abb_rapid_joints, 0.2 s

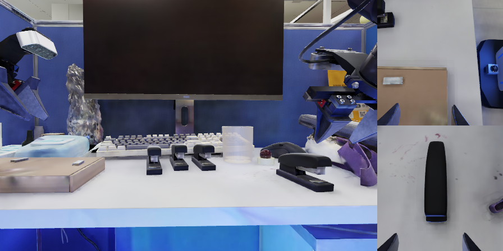R joints 17 69 34 -8 5 5, 323 -215 87, 68 13 -72, 18 -98 -1, 57. L joints 9 111 90 -74 43 99, 360 243 118, 1 -70 -71, -100 -4 2, 46. Camera -32 -5 117, 100 1 -4, 1 -100 0
T_ROB_R: MoveAbsJ [16.6,69.3,33.7,-8.0,4.9,5.5], vmax, fine, tool0;
T_ROB_R: g_MoveTo 56.7;
T_ROB_L: MoveAbsJ [9.1,110.5,90.0,-74.1,42.8,98.9], vmax, fine, tool0;
T_ROB_L: g_MoveTo 45.8;

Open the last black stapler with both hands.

T_ROB_R: MoveAbsJ [15.9,76.6,34.1,-0.8,4.7,4.7], vmax, fine, tool0;
T_ROB_R: g_MoveTo 57.0;
T_ROB_L: g_MoveTo 45.9;
